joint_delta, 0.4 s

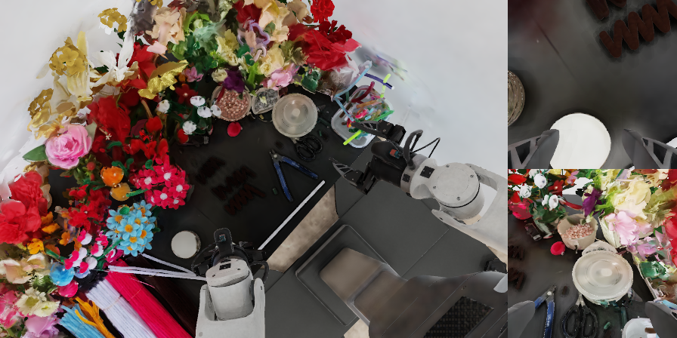R joints -137 -78 86 -108 7 4 1, 251 -183 165, 79 15 -59, 15 -99 -5, 82. L joints 76 -51 -25 -85 -52 42 17, 286 139 51, 20 -16 -97, -58 -82 1, 47. Camera 305 36 1269, 5 -5 -100, -75 -67 0

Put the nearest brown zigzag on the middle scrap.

L393478609547609509356499
